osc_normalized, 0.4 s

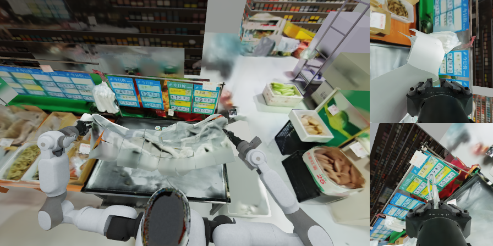R 551 -270 536, 85 38 -38, -9 -59 -80, 10. L 513 587 569, 82 7 -57, 57 -2 82, 19. Camera -54 -49 1323, 63 4 -77, 7 -100 1

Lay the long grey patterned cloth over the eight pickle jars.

[0.130, 0.000, 0.008, 0.000, 0.000, 0.000, 1.00, 0.149, 0.001, 0.005, 0.000, 0.000, 0.000, 1.00]
